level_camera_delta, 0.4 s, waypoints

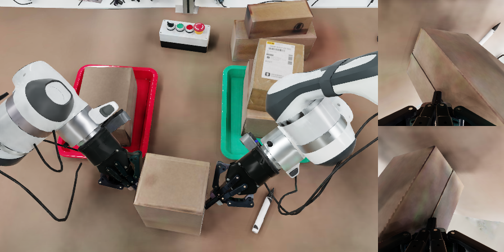R 45 723 205, -76 46 -45, 64 42 -65, 0. L -113 719 233, 61 60 -52, 78 -55 28, 0. Camera 860, 0 87 49, 100 0 0

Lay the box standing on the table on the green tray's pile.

R491489507504501501499 L516489501503500497501
